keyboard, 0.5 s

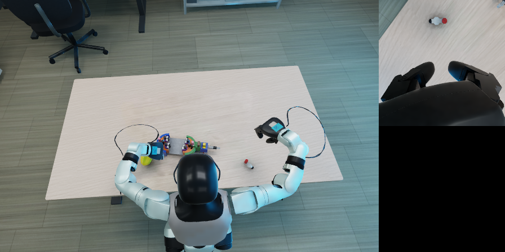R 316 883 408, 0 100 -1, -75 0 66, 21, tips -11 68 125, -10 96 123, -47 42 56. L -224 1044 400, -48 85 23, 85 52 -12, 58, tips 14 46 127, 16 115 132, 46 40 54. Camera 1105, -2 88 47, 100 2 0

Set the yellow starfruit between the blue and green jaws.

R> z6 L> a9 f13 w2 q1 x4
